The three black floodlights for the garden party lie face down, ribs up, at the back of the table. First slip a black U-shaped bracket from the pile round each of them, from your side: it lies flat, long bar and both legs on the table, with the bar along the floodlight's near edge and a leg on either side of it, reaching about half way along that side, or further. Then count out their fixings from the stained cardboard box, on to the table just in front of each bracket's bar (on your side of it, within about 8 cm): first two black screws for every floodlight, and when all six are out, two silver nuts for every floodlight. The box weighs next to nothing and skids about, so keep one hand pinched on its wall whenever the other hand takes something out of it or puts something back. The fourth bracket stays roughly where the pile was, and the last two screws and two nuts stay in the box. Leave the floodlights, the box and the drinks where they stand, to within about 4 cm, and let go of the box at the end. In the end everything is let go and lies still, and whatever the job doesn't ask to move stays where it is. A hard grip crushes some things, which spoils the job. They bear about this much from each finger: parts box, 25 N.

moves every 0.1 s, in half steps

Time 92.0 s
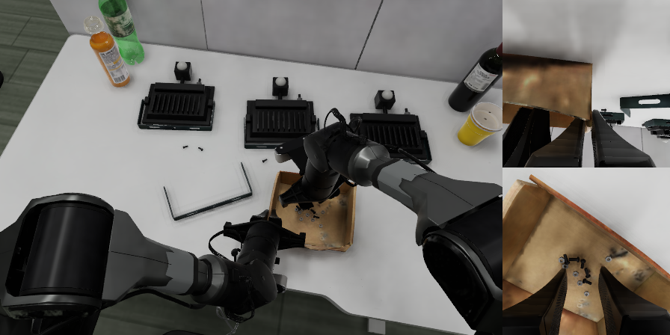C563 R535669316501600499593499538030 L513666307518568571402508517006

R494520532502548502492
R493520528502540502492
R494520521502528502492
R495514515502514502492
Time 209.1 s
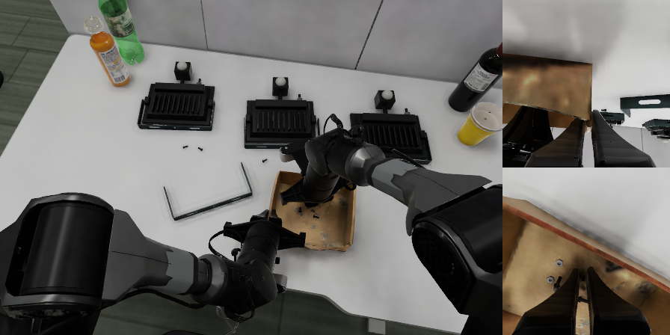C563 R536675318500600501595499530010 L513666307518569571402508517006

R500498500500500500506
R500496500
R500476502
R498458502
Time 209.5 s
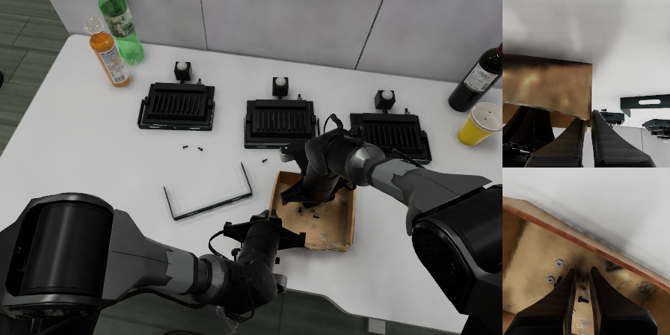C563 R536675318500600501595499530014 L513666307518569571402508517006

R496420511500500500522
R492388522502500500522
R482382546504496501511
R473390566506494501500
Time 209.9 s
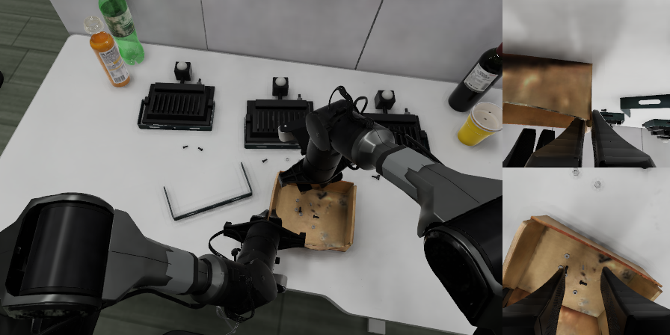C563 R534660323500600502595499531035 L513666307518569571402508517006

R465440588507490503500
R459490599506490501500
R463544588502490500500
R469574577502492500500
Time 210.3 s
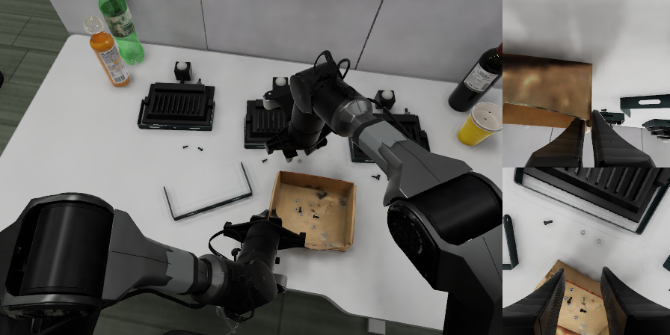C563 R527660339499600505593499536035 L513666307518569571402508517006

R481568550498494498500
R490552532495496497500
R493522520
R498500511
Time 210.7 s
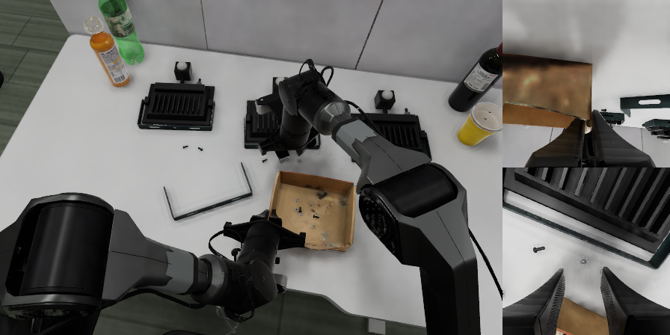C563 R525670344500600503592499538035 L513666307518569571402508517006

R499490504
R500488502
R500490502
R500490502
